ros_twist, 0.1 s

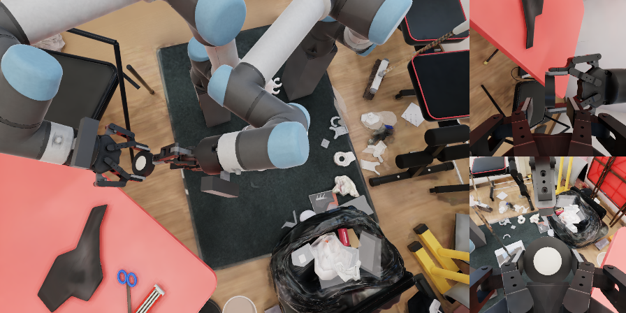R 413 -502 929, 30 64 -70, 91 -41 2, 56. L 439 -437 962, -28 -81 -52, -23 -47 85, 45. Camera 604 -340 1583, -20 7 -98, 33 95 0

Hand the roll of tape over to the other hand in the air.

right_twist: {linear: {x: 0.000, y: 0.000, z: 0.000}, angular: {x: 0.00, y: 0.00, z: 0.00}}
right_gripper: {position: 0.035}
left_twist: {linear: {x: -0.024, y: -0.067, z: -0.038}, angular: {x: 0.02, y: 0.00, z: 0.05}}
left_gripper: {position: 0.035}
